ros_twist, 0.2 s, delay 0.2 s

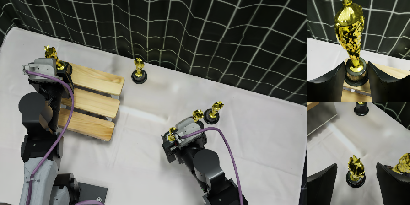R 221 -26 104, 68 64 -36, 68 -73 0, 65. L 317 304 174, 97 17 -19, 18 -98 3, 36. Camera 55 -5 1057, 24 5 -97, 21 -98 0

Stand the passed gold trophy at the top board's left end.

right_twist: {linear: {x: 0.000, y: 0.000, z: 0.000}, angular: {x: 0.00, y: 0.00, z: 0.00}}
right_gripper: {position: 0.025}
left_twist: {linear: {x: 0.003, y: -0.002, z: 0.007}, angular: {x: 0.01, y: -0.02, z: -0.01}}
left_gripper: {position: 0.061}
